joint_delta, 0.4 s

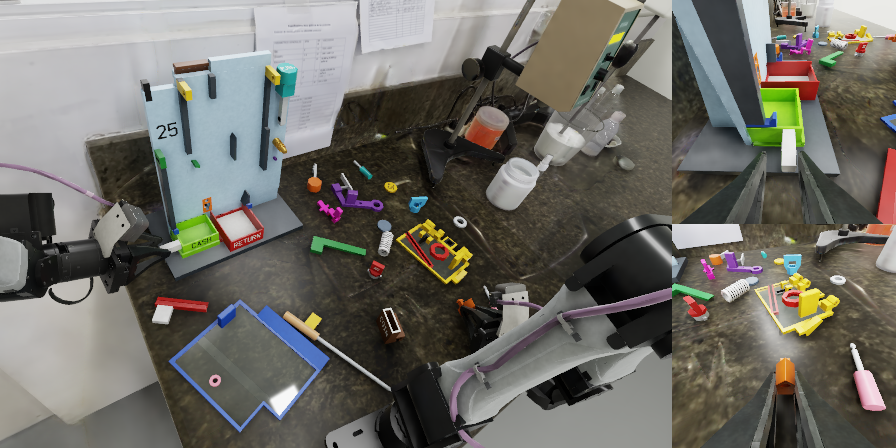R joints -99 106 31 -15 -65 -89, 118 -463 34, 89 -13 -43, -16 -99 -3, 13. L joints -9 126 57 23 59 42, 404 18 37, 22 -90 -37, -97 -24 -1, 26. Camera -34 6 597, 54 -41 -74, -41 -89 20

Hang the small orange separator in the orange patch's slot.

R572356518441496640487 L523467476488520537501
